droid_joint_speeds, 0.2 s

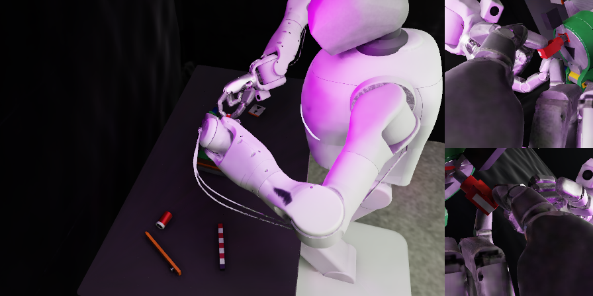R joints 95 -46 -26 118 -61 -38 -22, 407 24 216, 9 76 -64, -99 12 0, 12, tips -45 -84 197, -43 -102 196, -28 -77 98, -6 -78 91, 12 -85 82. L joints 60 -61 29 106 -56 30 -14, 390 78 235, -42 -69 -59, 89 -21 -40, 38, tips -50 73 197, -48 120 197, -26 79 99, -6 81 93, 13 87 83. Camera 227 890 994, 16 -67 -72, -97 -22 0

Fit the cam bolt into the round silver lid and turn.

[-0.23, -0.10, 0.06, -0.08, 0.08, -0.14, 0.42, 1.00, 0.000, 0.000, 0.000, 0.000, 0.000, 0.000, 0.000, 0.000, 0.000, 0.000, 0.000, 0.000, 0.000, 0.000, 0.000, 0.00, 0.00, 0.00, 0.00, 0.00, 0.00, 0.00, 0.59, 0.000, 0.000, 0.000, 0.000, 0.000, 0.000, 0.000, 0.000, 0.000, 0.000, 0.000, 0.000, 0.000, 0.000, 0.000]
